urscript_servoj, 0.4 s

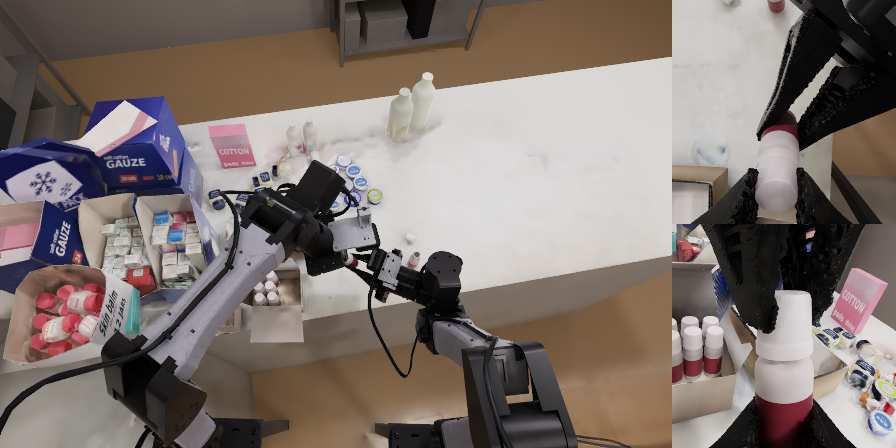R joints 7 94 27 54 -59 -26, 328 -44 149, 40 91 -13, 90 -36 25, 21. L joints -32 103 99 -67 16 43, 322 -21 200, 12 -39 -91, -98 -22 -4, 21. Camera 52 -23 878, 44 1 -90, 3 -100 0
servoj([0.1209, 1.6393, 0.4753, 0.9341, -1.0340, -0.4467]) # right
rq_move(198) # right
servoj([-0.5532, 1.8052, 1.7366, -1.1674, 0.2764, 0.7543]) # left
rq_move(199) # left

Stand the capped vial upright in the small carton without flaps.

servoj([0.1208, 1.6406, 0.4753, 0.9341, -1.0398, -0.4429]) # right
rq_move(219) # right
servoj([-0.5532, 1.8052, 1.7367, -1.1705, 0.2772, 0.7488]) # left
rq_move(226) # left
